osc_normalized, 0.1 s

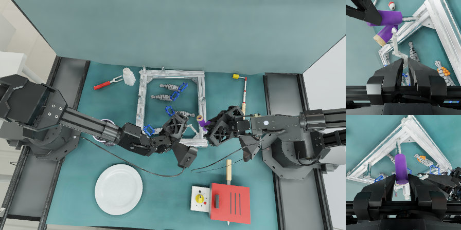R 53 -139 142, 25 41 -88, -78 63 8, 23. L 53 -49 114, 57 -49 -66, -56 36 -75, 6. Camera -175 -21 802, 36 2 -93, 7 -100 1

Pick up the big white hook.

[0.000, 0.000, -0.003, 0.000, 0.000, 0.000, 0.76, 0.000, 0.000, 0.000, 0.000, 0.000, 0.000, 1.00]
